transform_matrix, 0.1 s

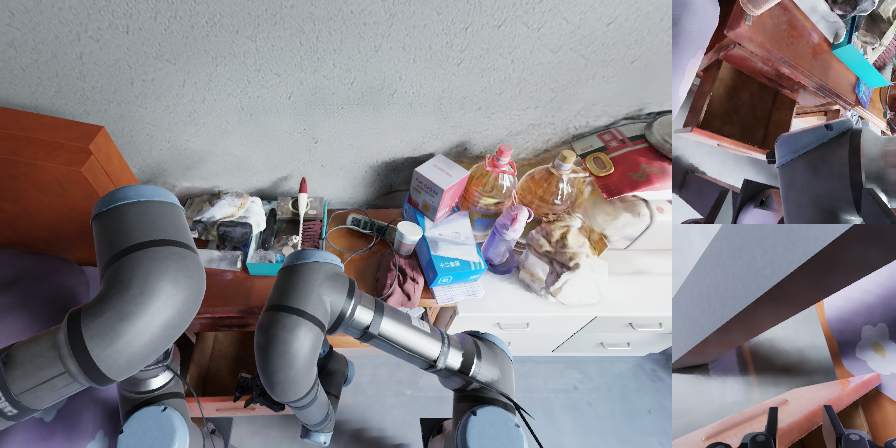R 149 245 230, -29 70 -65, 26 71 65, 34. L 81 508 640, 43 -49 -76, 25 -74 62, 88. Camera -98 -43 1299, 64 2 -77, 1 -100 -2
right matrix: -0.922 0.260 -0.286 0.149 -0.017 0.713 0.701 0.245 0.386 0.652 -0.653 0.230; gripper: 0.034
left matrix: 0.867 0.251 0.431 0.081 0.459 -0.741 -0.491 0.508 0.196 0.623 -0.757 0.640; gripper: 0.088

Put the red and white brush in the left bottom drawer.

right matrix: -0.948 0.258 -0.185 0.216 0.067 0.732 0.678 0.267 0.310 0.631 -0.711 0.301
left matrix: 0.867 0.251 0.431 0.081 0.459 -0.741 -0.490 0.508 0.196 0.623 -0.758 0.640
